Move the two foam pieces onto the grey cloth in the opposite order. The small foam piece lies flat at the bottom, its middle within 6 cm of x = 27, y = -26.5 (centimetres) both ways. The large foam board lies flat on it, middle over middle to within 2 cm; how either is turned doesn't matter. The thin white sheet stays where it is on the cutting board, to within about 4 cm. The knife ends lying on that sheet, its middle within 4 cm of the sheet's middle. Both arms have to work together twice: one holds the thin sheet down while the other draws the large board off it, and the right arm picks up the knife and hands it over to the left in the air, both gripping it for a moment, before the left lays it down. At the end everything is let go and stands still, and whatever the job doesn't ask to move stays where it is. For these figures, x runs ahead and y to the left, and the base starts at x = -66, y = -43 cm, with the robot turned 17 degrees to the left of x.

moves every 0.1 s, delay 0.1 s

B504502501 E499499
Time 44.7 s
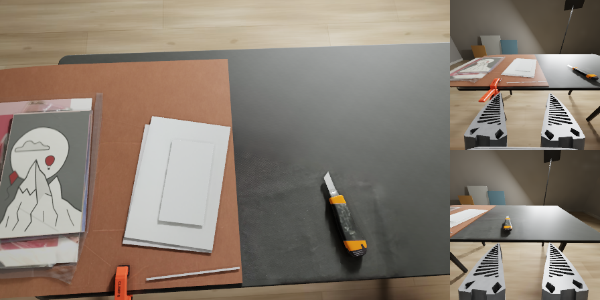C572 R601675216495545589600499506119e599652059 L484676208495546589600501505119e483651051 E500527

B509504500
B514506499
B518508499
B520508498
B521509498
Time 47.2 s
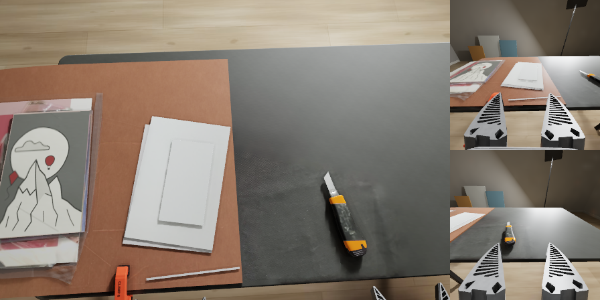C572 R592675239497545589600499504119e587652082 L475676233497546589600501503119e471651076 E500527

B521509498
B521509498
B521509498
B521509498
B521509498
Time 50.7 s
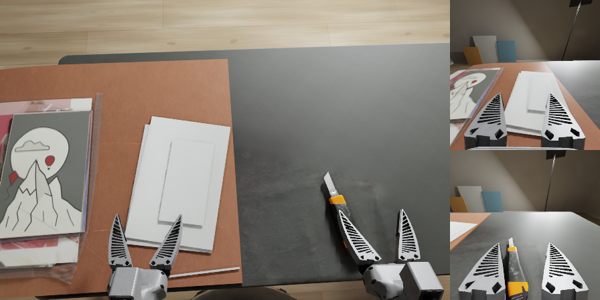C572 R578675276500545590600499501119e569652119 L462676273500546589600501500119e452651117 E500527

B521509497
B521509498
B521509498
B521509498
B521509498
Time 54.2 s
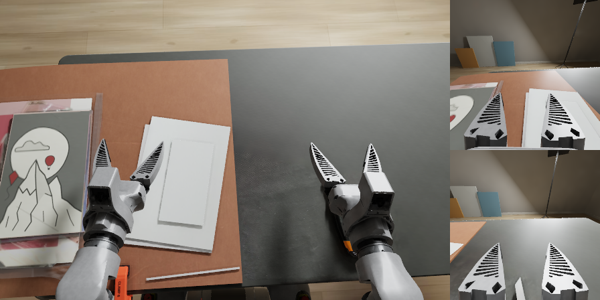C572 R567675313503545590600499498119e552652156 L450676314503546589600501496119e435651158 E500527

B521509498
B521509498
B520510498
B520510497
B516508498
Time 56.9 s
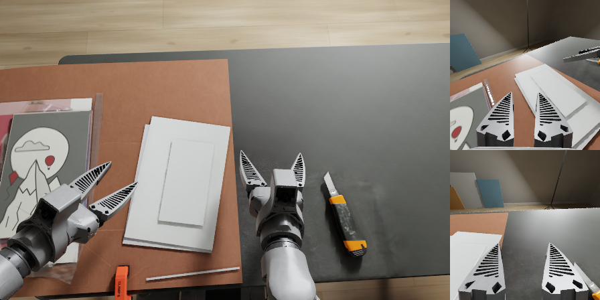C572 R525679306505558581600499495119e527647159 L446676292544561566580506441060e393635157 E500527

R469501490 L495501481497511503494
R470502490497500500500e491495499 L496501481497511503489
R468504488496500500500e491494500 L497501477496513503489
R471502490497499500500 L496499481497511503495
R470501490497500500500 L495499482497511503490
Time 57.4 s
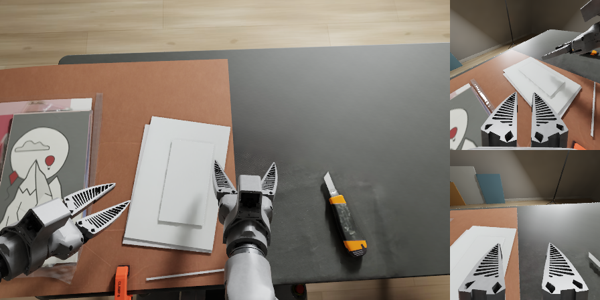C572 R510681302504562578600499495119e520644158 L445676282553567552566506425040e385624156 E500527

R465503488496500500500 L497500478497513502489
R469501491497500500500e493493503 L495498482497510502494
R470499492497500500500e496495504 L496499480497511503489e488473501
R472500492498500500500 L498498478497512503489e488469503
R470499492498500501500 L492497483498510503495
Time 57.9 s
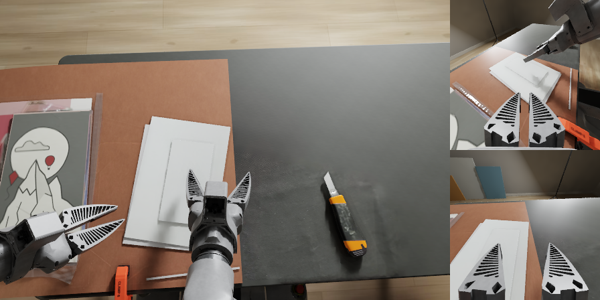C572 R495683296505567574600498495119e515640159 L445677270559572536549503413016e380615157 E500527

R474499493 L494497485498509502492
R480498496498500500500 L497498485498509502492
R482499496 L497498488498507502500e494475504
R486497498 L496499491499505502500e494474503
R488498498499500500500 L491495496500504502500
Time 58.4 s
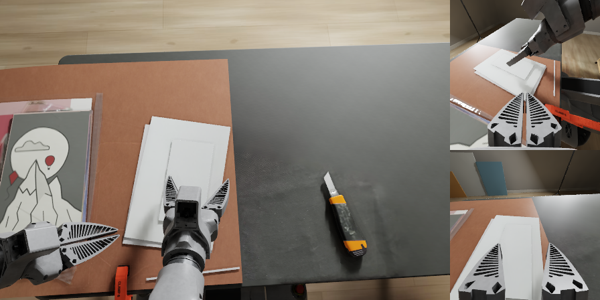C572 R486683293505569572600499495119e514638160 L444677262561575524536501407005e377606158 E500527

R493498500 L495497499
R494496501 L498498498500502500495
R492497499 L498499496500502501495e497487501
R491498499 L498500495499503501500e497484502
R492499499 L496496498
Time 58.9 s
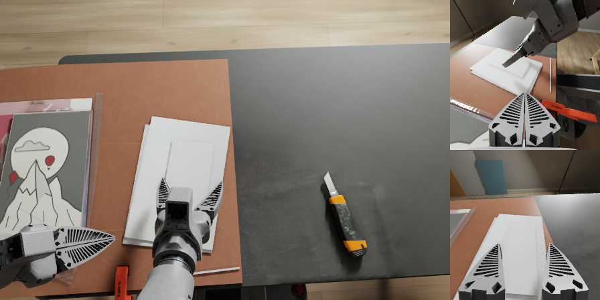C572 R483684292505570571600498495119e513637161 L443677259561576520532499405000e376601159 E500527

R492498499499500501500 L497495499501502500500
R493498499 L499498497500503500500
R496497501 L499499497
R497498501 Le499495501
R498498501
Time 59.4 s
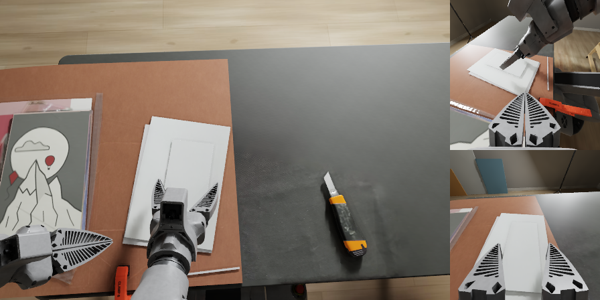C572 R481684291505571570600499494119e513637162 L443677258562576518529499404000e376598159 E500527

R498497501 L499498502
R498497501 L500499502
R498498501
R498498501
hold
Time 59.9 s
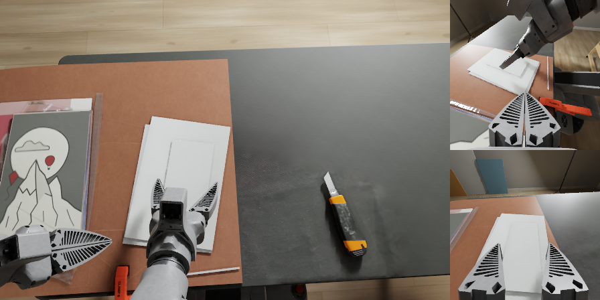C572 R481683291504571571600499495119e513637162 L442676259562576518529500404000e376597159 E500527

hold
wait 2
R499502502501501500500
R499504504
R501504505501502500500
R503504506
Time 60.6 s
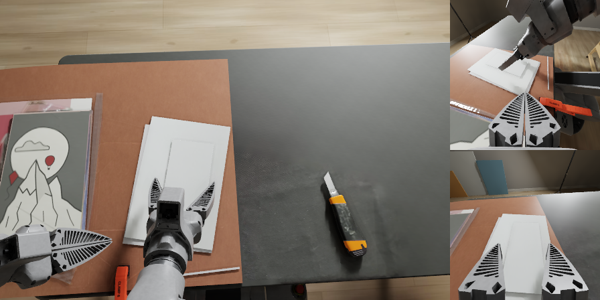C572 R479684292505570571600500493119e513636162 L443676259562576518529500404000e376597159 E500527

R502504506502502499500
R501503506
R502504505501502499500
R502504506
R501503506501502499500
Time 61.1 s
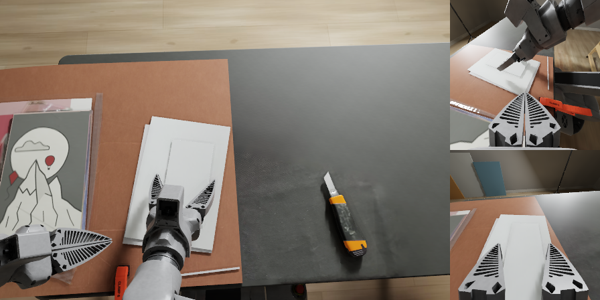C572 R479687294507569572600500491119e513636162 L443676259562576518529500404000e376597159 E500527

R501503505
R502504504502501500500
R502505503
R503507502
R503509500
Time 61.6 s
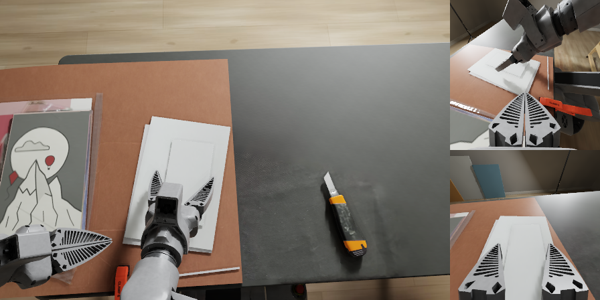C572 R479688296508568573599500489119e514636163 L443676259562576518529500404000e376597159 E500527

R503508500
R503507500
R503507500
R503506500
R503506499
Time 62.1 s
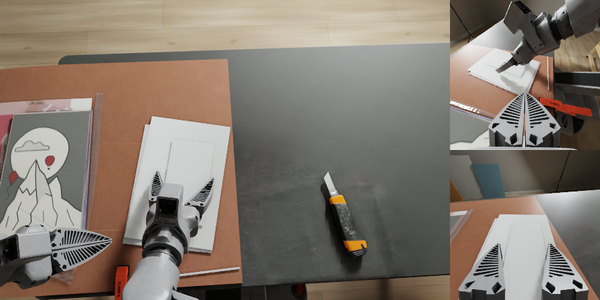C572 R479690297508568573599500489119e514636163 L443676259562576518529500404000e376597159 E500527

R503507499
R503507499
R503508499
R500500500
R500500500
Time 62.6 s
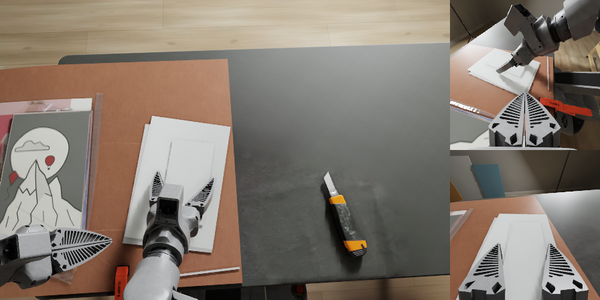C572 R479691297508567574599500489119e514637163 L443676259562576518529500404000e376597159 E500527

hold
R502502500
R502501500
R502500500
R502500500500500500487
R502500500500500500487
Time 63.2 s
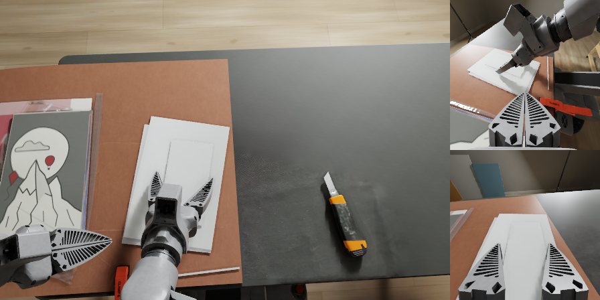C572 R478690297508567573599500489113e514636163 L443676259562576518529500404000e376597159 E500527

R502501500500500500493
R502503499
R502503499
R502502499
R502501500500500500484
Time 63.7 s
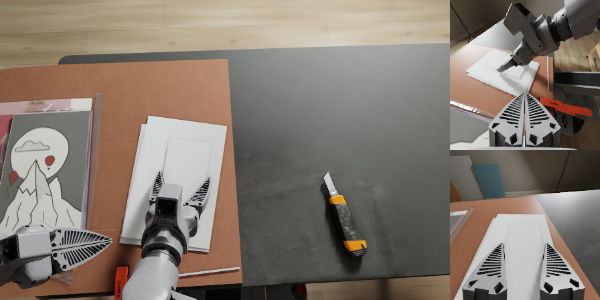C572 R478690297507567574599501489105e514636163 L443676259562576518529500404000e376597159 E500527

R501501500500500500484
R500502500500500500492
R500501500500500500493
R500501500500500500493
R500501500500500500494
R500500500500500500504
R500500500500500500490
hold
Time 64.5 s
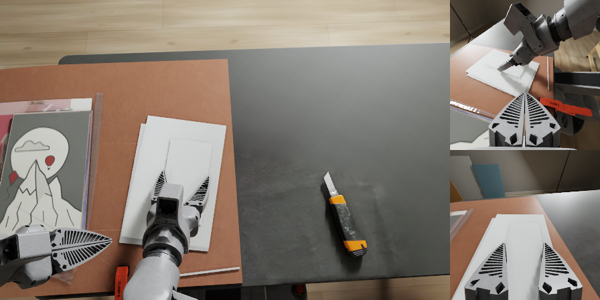C572 R479690297508567574599500489096e514637163 L443676259562576518529500404000e376597159 E500527

R500500500500500500504
R502489501
R505478502
R515478509500496500500
R524484516501493501500
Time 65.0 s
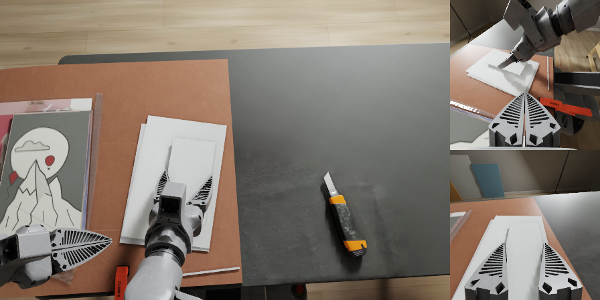C572 R481686297506568573600500491096e516637164 L443676259562576518529500404000e376597159 E500527

R532489519501493500500
R532493519501494499500
R532494519501493499500
R534495520500493500500
R525495514500496500500
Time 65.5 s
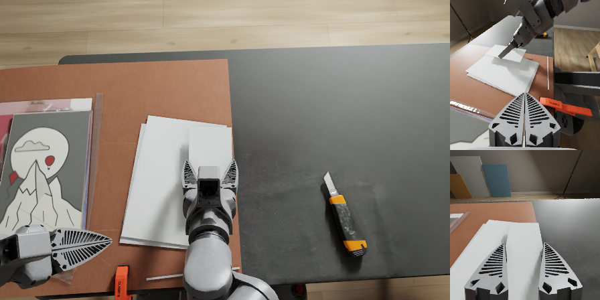C572 R497685305497568573600501504096e528641170 L443676259562576518529500404000e376597159 E500527

R524494515501495499500
R525495516501493500500
R536495521501493499500
R525495515501496500500
R525495515501496500500
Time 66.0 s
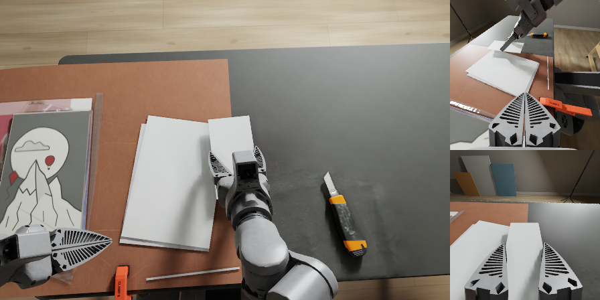C572 R510684312491568573599500513096e543642177 L443676259562576518529500404000e376597159 E500527

R526496516500494500500e540494517
R536495520501493499500e548490520
R529492517502496499500
R528493517501497499500
R525495517501494500500
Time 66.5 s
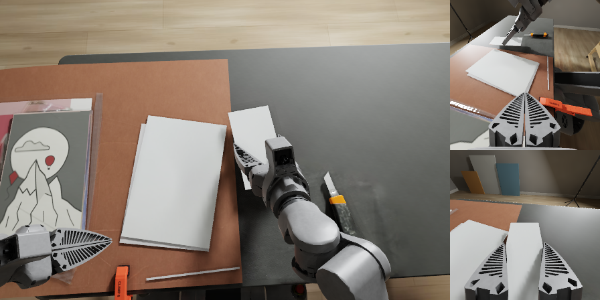C572 R521685317483568571597500523096e559639183 L443676259562576518529500404000e376597159 E500527

R535494522501493500500
R527493517502496499500
R529491518502497499500
R527494518501494500500
R539493523502494499500
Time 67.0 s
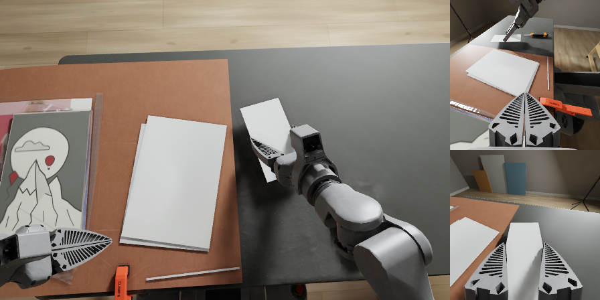C572 R534686323475569568594501534096e570633187 L443676259562576518529500404000e376597159 E500527

R528491519502497499500
R527492518502497499500
R524495517501494499500
R529495519502495499500
R522491517502497500500
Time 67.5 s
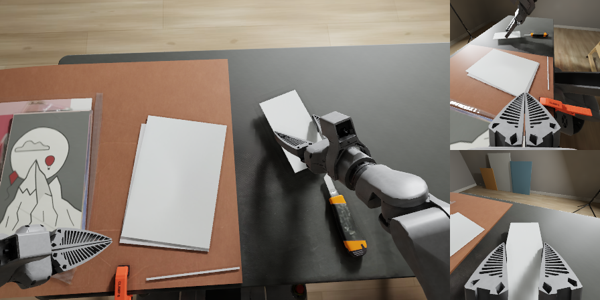C572 R547686330469569566591501542096e576626191 L443676259562576518529500404000e376597159 E500527

R513499511
R506504508
R501507506501498499500
R500504505
R500501506
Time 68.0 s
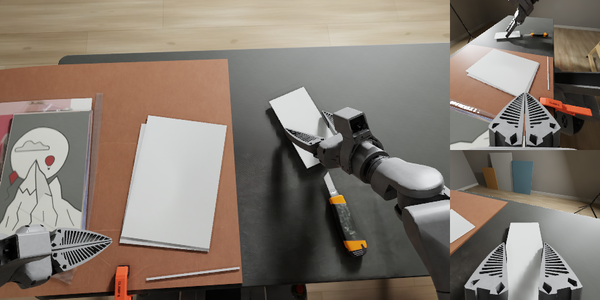C572 R552690332468569565590500543096e576623194 L443676259562576518529500404000e376597159 E500527

R499499504
R497499503
R497500503
R497503503
R497504502
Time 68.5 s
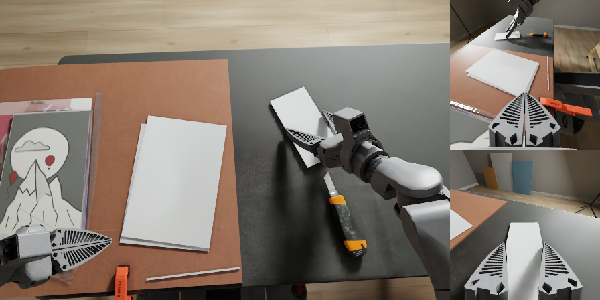C572 R552692332469569566590500543096e575622194 L443676259562576518529500404000e376597159 E500527

R497501502
R497499502
R497498502
R497498501
R498499501
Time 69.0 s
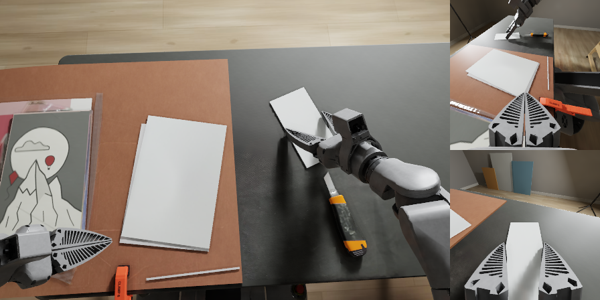C572 R552693333468568566590500543096e574622194 L443676259562576518529500404000e376597159 E500527

R498499501
R499498501
R499499501
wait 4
R500499501500500500525
R500499501500500500525
R500499500500500501516
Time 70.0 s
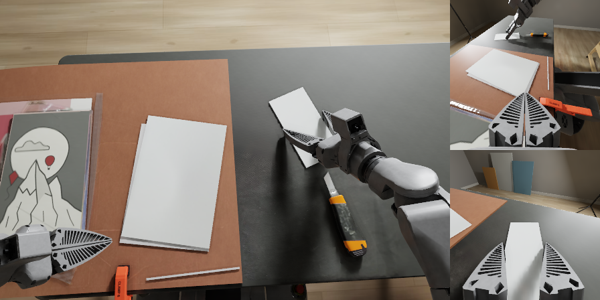C572 R552693333468568566590499544117e574622194 L443676259562576518529500404000e376597159 E500527

hold
hold
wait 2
R497489499 L502501500
R495477498 L505502500
R484481491500501500500 L507503500
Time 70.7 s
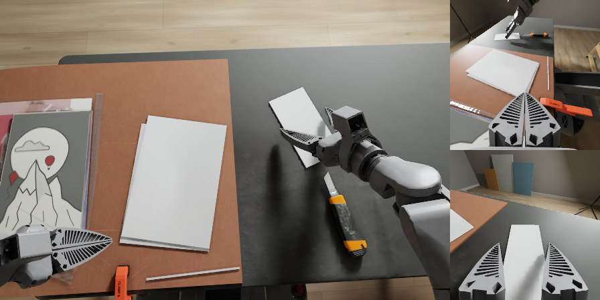C572 R550687333468567566590500544118e575623194 L443676259562576518529500404000e376598160 E500527

R474491486500502499500 L507503500
R468500482499502500500 L506503500
R467503481 L507503500e500495502
R464504481499502500500 L508504500e500495503
R462504481 L506500502
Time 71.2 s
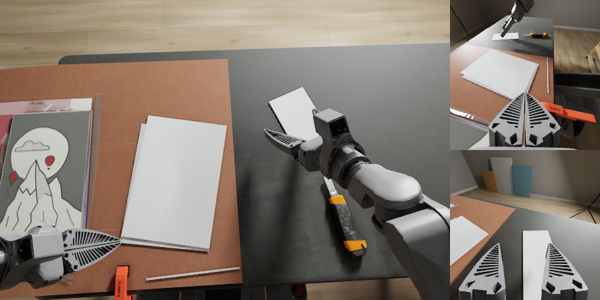C572 R538683328471567569592498540118e575628190 L447678259562576518528500404000e376598161 E500527

R473505485 L504500501
R475505486498501501500 L507502499
R471502485499503500500 L509504499
R460503480 L511505499
R472504485 L507504499
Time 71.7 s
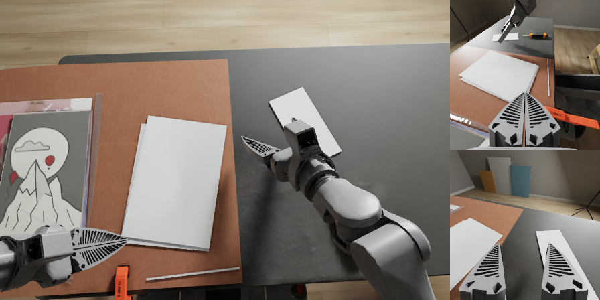C572 R523682322474567570593498537118e568634187 L451679259562576518528500404000e377598162 E500527

R475504486499501501500 L507504500
R471502485 L509505500
R460503480499501501500 L512505500
R474503487 L507503500
R473503486499501501500 L506504501
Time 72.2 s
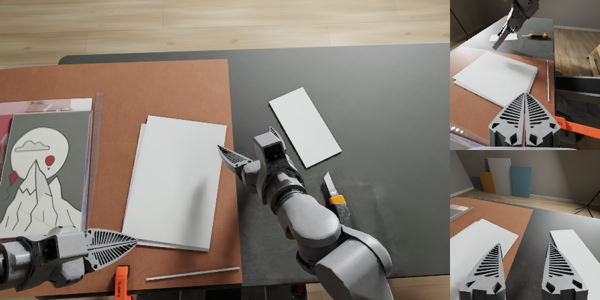C572 R510682317475566570594499535118e559638184 L456680259563576518528500404000e377600163 E500527

R470502485499502500500 L508505501e501498504
R460502480499501500500 L511505500e502499505
R473502486 L506500501
R474502486499501501500e489502496 L505502500
R471501485e485502495 L507506500
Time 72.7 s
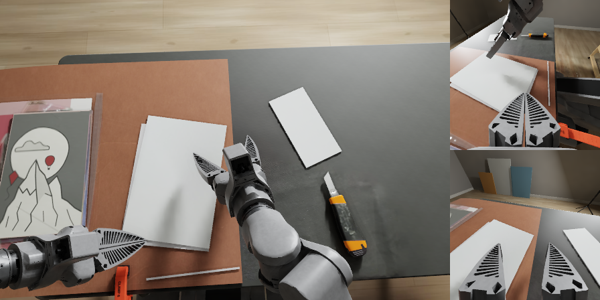C572 R499682312478567571595498531118e549640181 L459682259562576518529500404000e378601164 E500527

R462499483500502501500 L508507500
R474500489 L504505500
R474501488 L502505500
R472500487500502499500e482499494 L502507500
R462500483 L502509500
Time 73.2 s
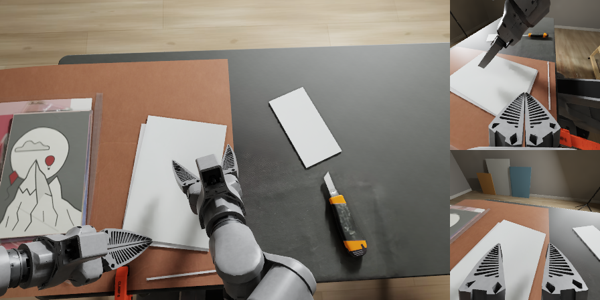C572 R485682306480566572596498528118e541641178 L462685259562576518528500404000e379602165 E500527

R474500489 L501507499
R478502490500501501500 L499506500
R479506489 L499505500
R476506488500501500500 L499506500
R482504491 L499505500
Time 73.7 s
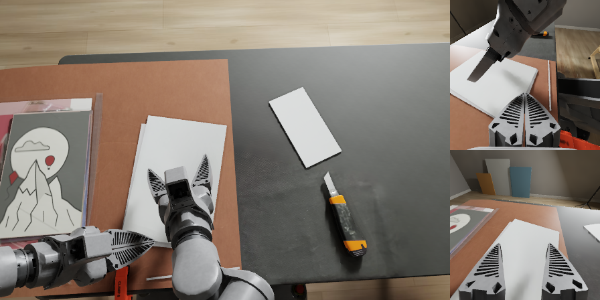C572 R473682301481566573596499526118e534640176 L463687259562576518529499404000e379603165 E500527

R485504493 L499504500
R491507495 L499504500
R496509497500501499500 L499504500
R498509498 L499503500e500496502
R497508498 L499502500e500495502
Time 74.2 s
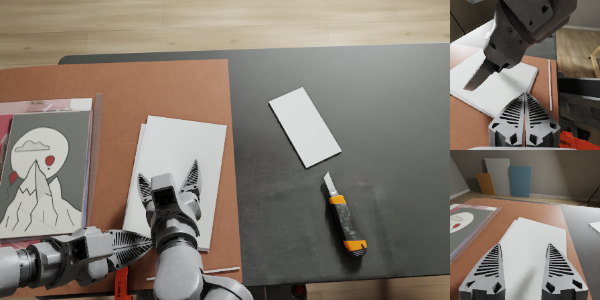C572 R469685300482566573597499525118e531640174 L463689258562576518528499404000e379604165 E500527

R498508498 L498498502
R498508498 L499499502
R498508498 L500501500
R499505499
R500503499
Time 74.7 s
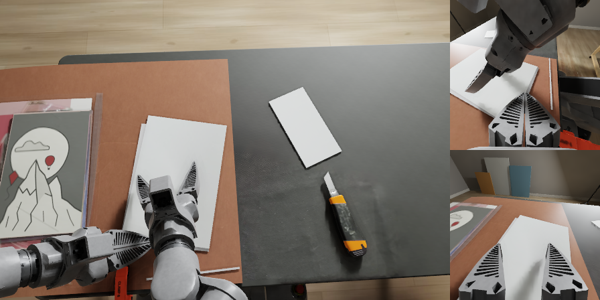C572 R468687299482566573597499525118e531641173 L462689259562576518529500404000e379603166 E500527

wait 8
R499502499
R498505498 L500502499
R498507499 L501505499
R499508500 L501506499
R500506501 L500506500
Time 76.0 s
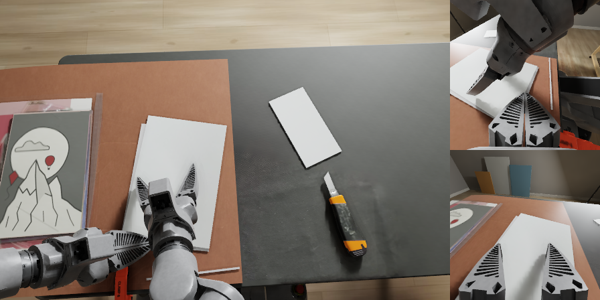C572 R467690299482566573597499525118e531641172 L463690259562576518529500404000e379603166 E500527

R501505501 L499506500
R502504500 L499504500
R502503500 L499503500
R501503500 L498502500
R501502499 L498502500
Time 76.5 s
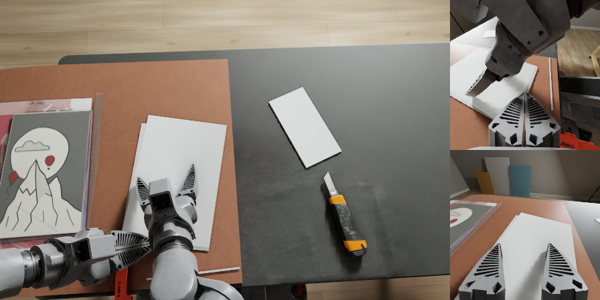C572 R467691299482566573597499525118e531641172 L463691259562576518528500404000e379604166 E500527

R502502499 L499502500
R502502499 L499501500
R502502499
R502503499
R501503499 L498501500
R501503499
R501503499
R501503499
R510503505 L498501500
R518503510 L498502500
R527501514 L498502500
R530500515 L499503500
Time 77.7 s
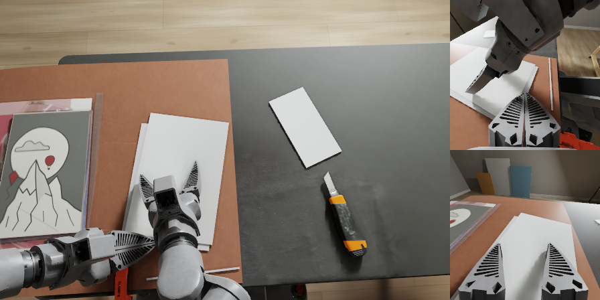C572 R471690302481565573597499526118e534642174 L463691259562576518528500404000e379604166 E500527

R529500515 L499503500
R529500516 L499502500
R529499516 L498502500
R528499516 L498502500
R528500516 L498502500
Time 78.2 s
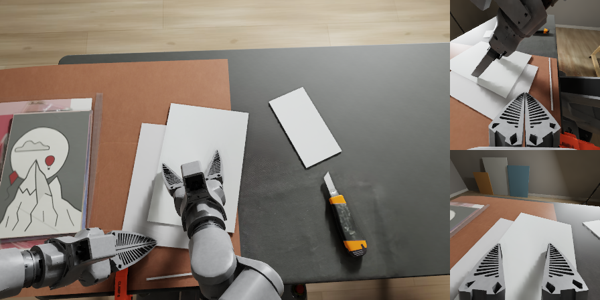C572 R483690309481566573597499526119e540641178 L463691259562576518528500404000e379604166 E500527

R528500516 L498501500
R528500516
R528500516 L499501500
R529499517 L499502499
R529498517 L498502499
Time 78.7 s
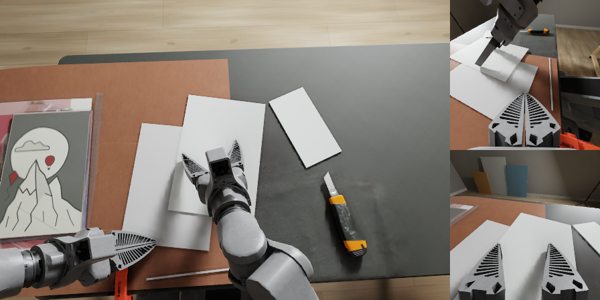C572 R495691315481566573596499526119e547639182 L463691259562576518528500404000e379604166 E500527

R529498517 L498502500
R529497518 L499502500
R530497518 L499502500
R530497518 L499503500
R528497518 L499503500
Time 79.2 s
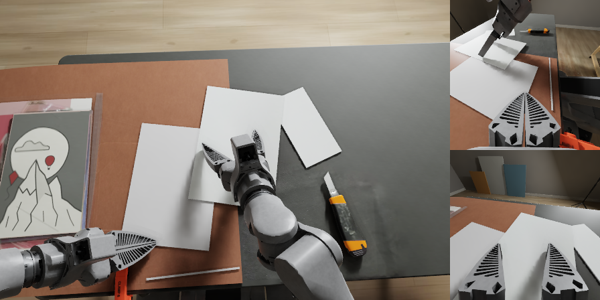C572 R507691322481567572596499526119e553636186 L463691259562576518528500404000e379604166 E500527

R528497518 L499502500
R525497516 L499501500
R523497515
R521497513
R522498512 L499501499
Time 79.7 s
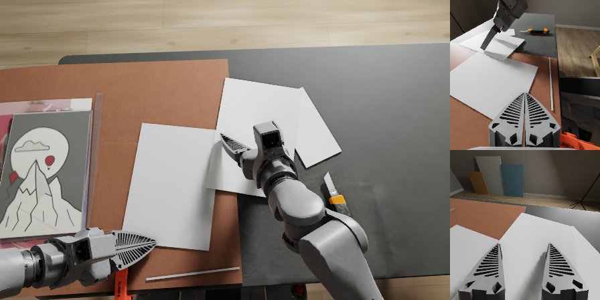C572 R517691328481567572597499526119e557633189 L463691259562576518528500404000e379604166 E500527

R522498510 L499500500
R522498509
R522499507
R522499506
R523499505
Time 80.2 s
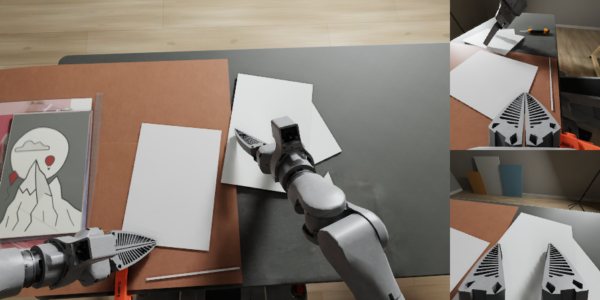C572 R526691331481566572597500526119e561631190 L463691259562576518529500404000e379604166 E500527

R523499505
R523498505
R523498505
R523498505e505498501
R522498506e504498501 L499501499
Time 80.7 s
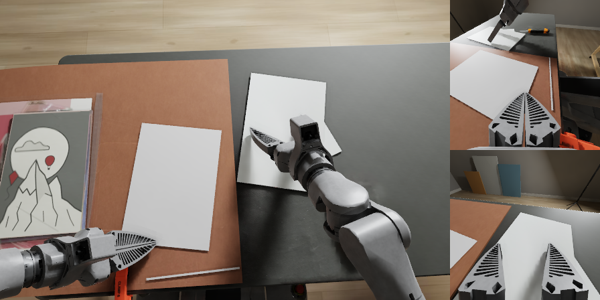C572 R536691332482566573597498526119e566631190 L463691259562576518529500404000e379604166 E500527

R520502503
R520503503
R516501504
R516500503
R516499503
